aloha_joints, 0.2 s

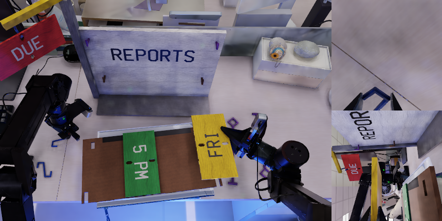R joints -16 82 22 64 -65 95, 332 -226 183, 64 77 -1, -4 2 -100, 5. L joints -7 132 116 -76 -6 41, 431 264 41, -8 9 -99, -75 -67 0, 28. Camera 6 -6 899, 49 -7 -87, -10 -99 3
[-0.126, 2.309, 2.027, -1.335, -0.097, 0.711, 0.31, -0.277, 1.438, 0.380, 1.118, -1.135, 1.660, 0.06]

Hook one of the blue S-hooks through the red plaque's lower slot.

[-0.126, 2.301, 2.042, -1.353, -0.097, 0.711, 0.21, -0.276, 1.427, 0.391, 1.134, -1.151, 1.659, 0.00]
